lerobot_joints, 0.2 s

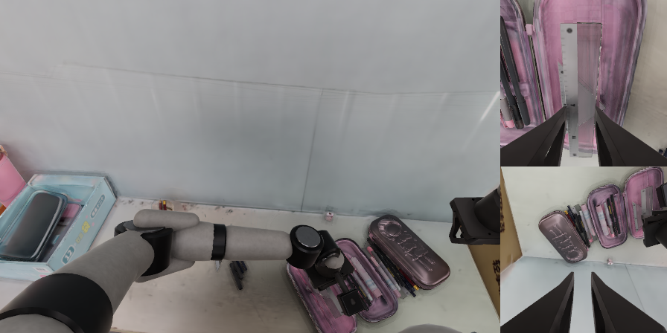R joints -68 107 -54 -120 -68 -71 -13, 289 -377 320, 20 1 -98, -1 100 1, 17. L joints -53 -1 -85 -89 -34 18 -76, 321 -177 63, 0 -2 -100, -38 92 -2, 28. Camera -4 -13 792, 71 2 -70, 1 -100 -2
{"right_j1.pos": -67.8, "right_j2.pos": 106.7, "right_j3.pos": -53.9, "right_j4.pos": -120.2, "right_j5.pos": -68.0, "right_j6.pos": -71.1, "right_j7.pos": -12.8, "right_grip.pos": 19, "left_j1.pos": -52.9, "left_j2.pos": -1.1, "left_j3.pos": -85.0, "left_j4.pos": -88.9, "left_j5.pos": -34.1, "left_j6.pos": 18.1, "left_j7.pos": -75.5, "left_grip.pos": 31}

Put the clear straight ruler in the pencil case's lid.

{"right_j1.pos": -67.8, "right_j2.pos": 106.7, "right_j3.pos": -53.9, "right_j4.pos": -120.2, "right_j5.pos": -68.0, "right_j6.pos": -71.1, "right_j7.pos": -12.8, "right_grip.pos": 19, "left_j1.pos": -51.8, "left_j2.pos": -1.7, "left_j3.pos": -85.8, "left_j4.pos": -87.3, "left_j5.pos": -34.6, "left_j6.pos": 17.6, "left_j7.pos": -75.4, "left_grip.pos": 25}
